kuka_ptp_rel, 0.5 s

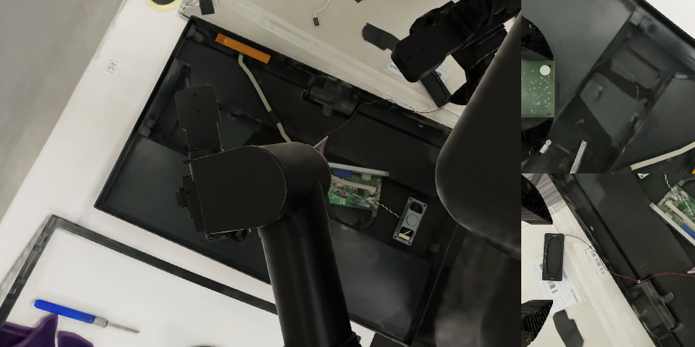R joints 17 -78 42 -142 -50 60 -19, 75 -275 74, 2 7 -100, 85 -52 -2, 84. L joints -9 4 -52 -100 -53 89 -59, 296 19 44, 10 -14 -99, -80 -60 0, 63. Camera 178 127 980, 8 -16 -98, -91 -42 0

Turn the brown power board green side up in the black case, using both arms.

R: PTP_REL {A1 0.35, A2 4.99, A3 -2.13, A4 0.39, A5 -3.39, A6 8.14, A7 -4.99}
R: GRIP(85.3)
L: PTP_REL {A1 -0.76, A2 -1.28, A3 -0.36, A4 2.96, A5 -1.57, A6 0.06, A7 -1.11}
L: GRIP(22.2)
